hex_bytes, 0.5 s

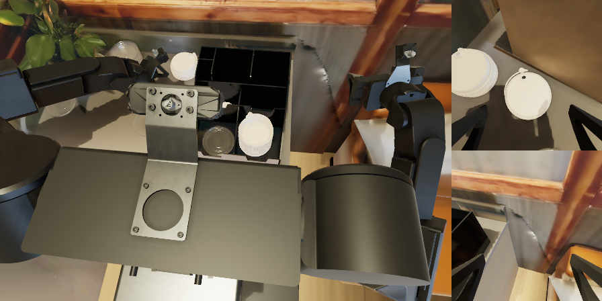R 299 557 422, -12 43 89, 99 0 14, 99. L -207 690 508, 61 75 27, 40 0 -92, 94. Base. Camera 773, -6 92 40, 100 7 0

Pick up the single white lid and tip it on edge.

80080080080080080001E7CD7BD8DA81E8137F8106800800800
